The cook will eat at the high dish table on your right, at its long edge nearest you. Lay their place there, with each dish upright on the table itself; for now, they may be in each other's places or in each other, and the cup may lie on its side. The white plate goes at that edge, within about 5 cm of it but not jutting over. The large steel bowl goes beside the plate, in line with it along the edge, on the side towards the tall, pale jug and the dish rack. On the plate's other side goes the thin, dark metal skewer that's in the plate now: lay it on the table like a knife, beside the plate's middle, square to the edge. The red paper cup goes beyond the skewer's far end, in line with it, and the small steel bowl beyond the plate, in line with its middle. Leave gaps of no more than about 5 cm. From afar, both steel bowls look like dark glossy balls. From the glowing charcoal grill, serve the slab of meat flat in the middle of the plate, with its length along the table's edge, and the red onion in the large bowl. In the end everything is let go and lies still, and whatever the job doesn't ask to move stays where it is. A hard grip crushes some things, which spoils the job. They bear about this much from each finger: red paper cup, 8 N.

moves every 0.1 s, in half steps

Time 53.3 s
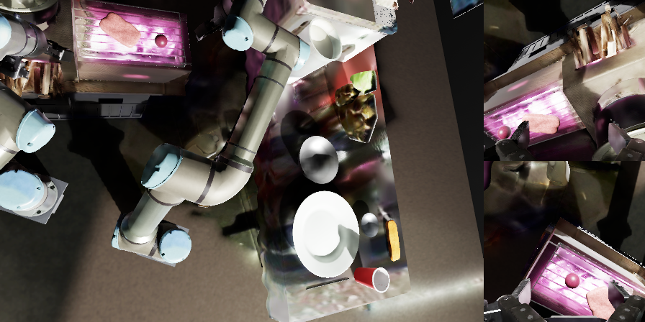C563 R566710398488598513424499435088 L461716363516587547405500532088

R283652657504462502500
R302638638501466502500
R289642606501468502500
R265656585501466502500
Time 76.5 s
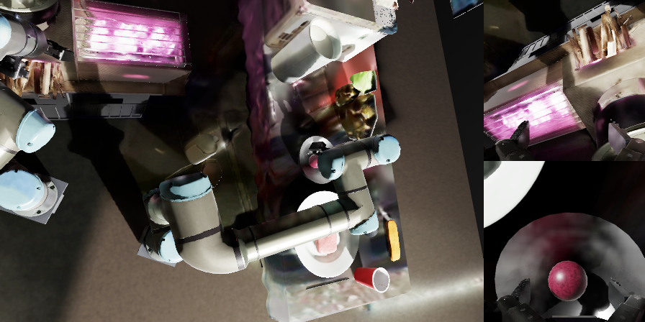C563 R670703299514598510414507551088 L461716363516587547405500532087

R495470496
R495470496
R495470496
R497480499
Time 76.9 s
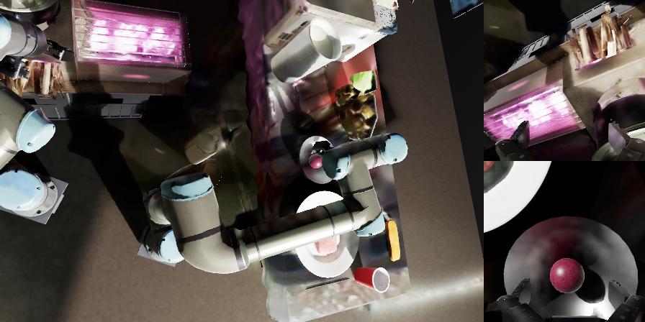C563 R669697298514598510414507551088 L461716363516587547405500532087

R500492500
hold
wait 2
R481500520502500499500
R434496565509498495500
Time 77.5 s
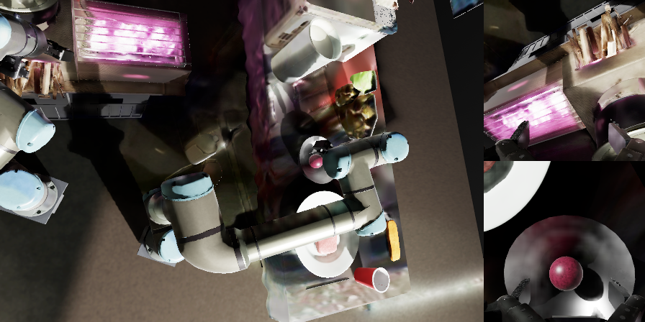C563 R669697299514598510414507551088 L461716363516587547405500532087

R360492623520496491500
R288490657532492491500
R236494659538490494500
R318498596526492497500
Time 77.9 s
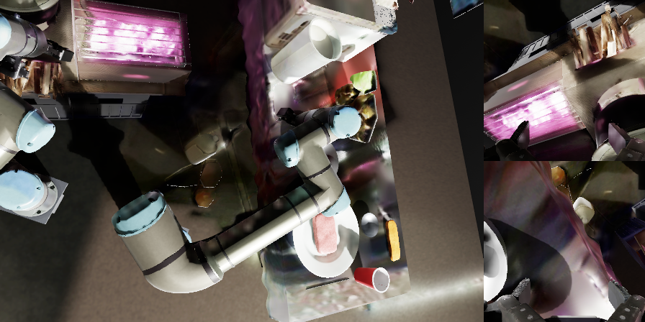C563 R631696326518594529412502547088 L461716363516587547405500532087

R312500574526492501500
R304502556528490505500
R260506556533488509500
R344504524522492506500
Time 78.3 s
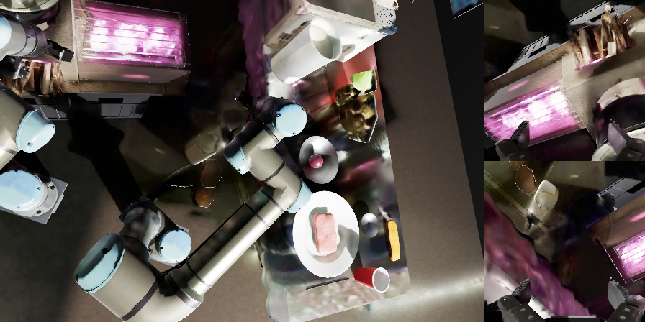C563 R596696336513588546409492541088 L461716363516587547405500532087

R429502508509496504500
R482500501
hold
hold
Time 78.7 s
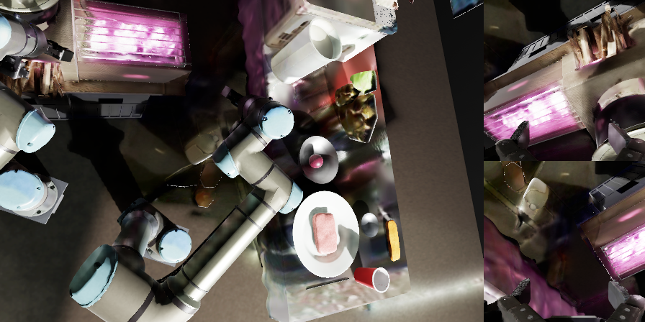C563 R591696337512587548409490540088 L461716363516587547405500532087

hold
hold
hold
hold
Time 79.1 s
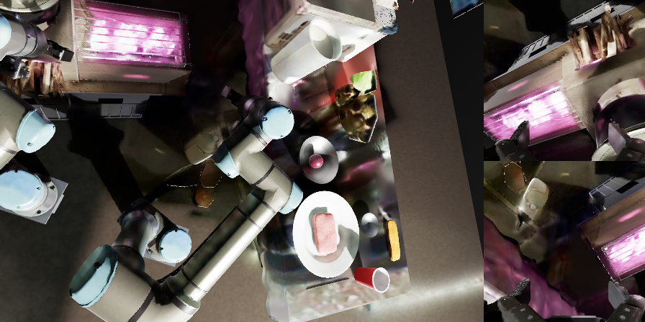C563 R591696337512587548409490540088 L461716363516587547405500532087

hold
hold
hold
hold
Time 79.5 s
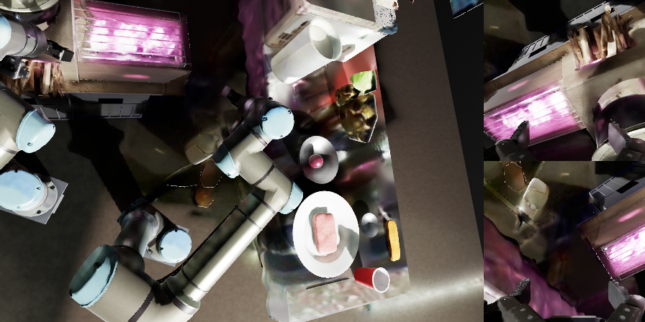C563 R591696337512587548409490540088 L461716363516587547405500532087

hold
hold
hold
hold
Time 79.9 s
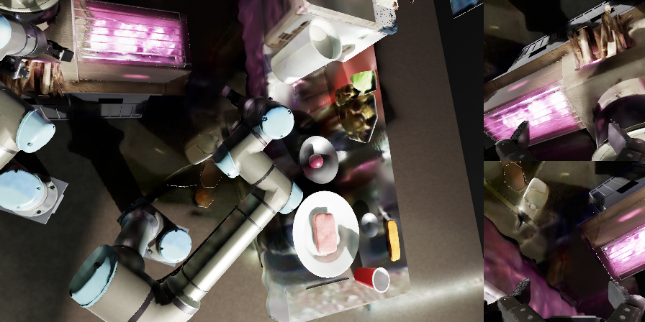C563 R591696337512587548409490540088 L461716363516587547405500532087

done
